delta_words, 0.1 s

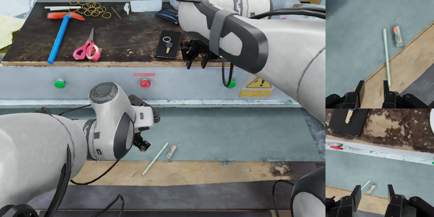R 103 548 577, -15 98 14, 98 12 17, 44. L -87 784 422, 15 98 13, 76 -3 -65, 33. Camera 933, 0 80 59, 100 0 0

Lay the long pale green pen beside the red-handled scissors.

R right 12 down 4 near 42 tipaway 3 ccw 6 tipleft 4 close 1 L right 26 down 28 away 7 tipnear 1 ccw 2 tipleft 1 close 1
